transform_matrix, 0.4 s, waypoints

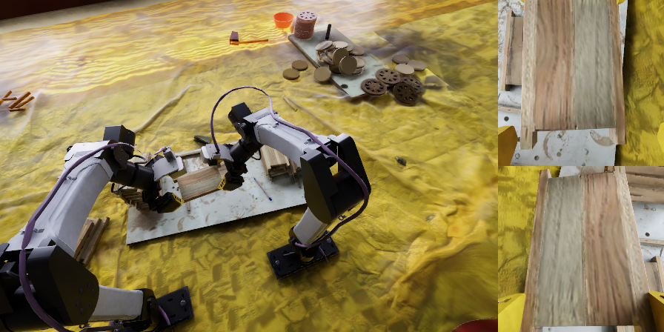R 271 -59 152, 2 73 -68, 100 0 3, 78. L 262 65 172, -2 -57 -82, -100 0 2, 94. Camera -114 -28 740, 53 -18 -83, -36 -93 -3
right matrix: -0.017 1.000 0.021 0.271 0.685 -0.004 0.729 -0.059 0.728 0.027 -0.685 0.152; gripper: 0.078
left matrix: 0.012 -1.000 -0.017 0.262 -0.822 0.000 -0.570 0.065 0.569 0.021 -0.822 0.172; gripper: 0.094

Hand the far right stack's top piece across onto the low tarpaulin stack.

right matrix: -0.007 1.000 0.011 0.268 0.687 -0.004 0.727 -0.059 0.727 0.012 -0.687 0.152; gripper: 0.037
left matrix: -0.008 -1.000 0.004 0.268 -0.809 0.004 -0.588 0.050 0.588 -0.008 -0.809 0.146
